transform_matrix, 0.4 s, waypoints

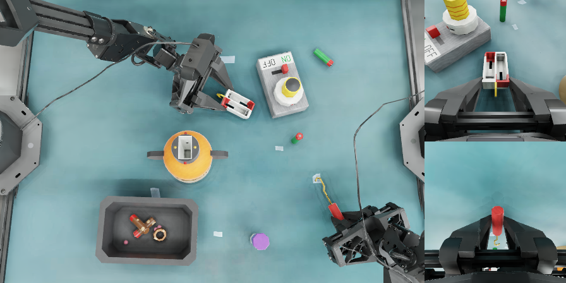R -157 -237 30, 28 18 -94, -44 90 5, 15. L 101 -5 27, -34 -77 -54, -91 42 -1, 37. Camera -151 35 781, 20 -2 -98, 0 -100 2
right matrix: -0.856 -0.437 0.277 -0.157 -0.399 0.898 0.185 -0.237 -0.330 0.048 -0.943 0.030; gripper: 0.015
left matrix: -0.236 -0.909 -0.344 0.101 -0.485 0.416 -0.769 -0.005 0.842 -0.015 -0.539 0.027; gripper: 0.037

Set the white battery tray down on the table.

right matrix: -0.856 -0.437 0.276 -0.157 -0.398 0.898 0.186 -0.237 -0.329 0.049 -0.943 0.030; gripper: 0.000
left matrix: -0.232 -0.910 -0.345 0.100 -0.484 0.416 -0.770 -0.006 0.844 -0.012 -0.536 0.018; gripper: 0.000
